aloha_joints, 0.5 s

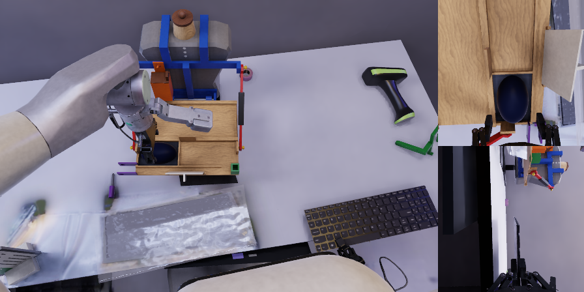R joints -64 30 -8 -89 -71 1 -70, 127 -289 37, 97 24 0, -1 0 100, 4. L joints -115 25 127 -87 -42 34 -62, 447 123 161, 2 -1 -100, -98 21 -2, 66. Camera 124 29 848, 38 -9 -92, -22 -98 0
[-2.002, 0.433, 2.214, -1.518, -0.735, 0.602, -1.081, 0.94, -1.121, 0.529, -0.139, -1.550, -1.245, 0.010, -1.214, 0.06]

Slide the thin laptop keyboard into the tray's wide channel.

[-1.962, 0.440, 2.151, -1.413, -0.880, 0.621, -1.166, 0.39, -1.144, 0.646, -0.128, -1.613, -1.338, -0.015, -1.219, 0.00]
